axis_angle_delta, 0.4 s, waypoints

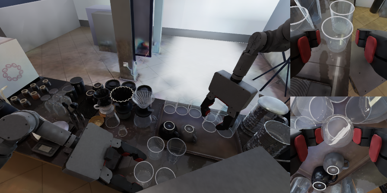R 475 -531 75, 1 -1 -100, -99 -17 -1, 60. L 340 -63 73, -35 -69 -64, -89 45 1, 106. Base. Head -18 42. Camera 133 -18 702, 70 -23 -68, -31 -95 0

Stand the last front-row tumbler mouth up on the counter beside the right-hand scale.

right position: -0.5 0.0 2.8; rotation: -0.96 -0.16 -0.22 0.4; gripper: 4.9
left position: 2.0 3.7 8.0; rotation: -0.32 -0.70 0.64 0.9; gripper: 10.6
base: 0.0 0.0 0.0
head: 0.1 -0.1
